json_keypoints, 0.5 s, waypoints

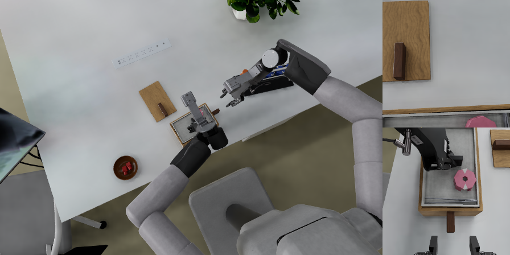R 520 -94 169, -6 60 -80, 99 10 0, 36. L 502 56 93, 44 5 -90, 11 -99 0, 10. Camera 283 172 1120, 20 -9 -98, -41 -91 0
{"right": {"points": [527.7, -165.7, 264.8, 492.4, -97.1, 168.6, 548.3, -91.3, 168.7]}, "left": {"points": [449.9, 50.2, 200.5, 503.8, 40.8, 92.6, 500.6, 70.7, 92.6]}}

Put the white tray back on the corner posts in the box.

{"right": {"points": [527.9, -165.8, 264.8, 492.0, -97.4, 168.6, 549.2, -91.4, 168.7]}, "left": {"points": [450.2, 50.0, 186.6, 503.3, 45.8, 78.6, 501.1, 65.7, 78.6]}}
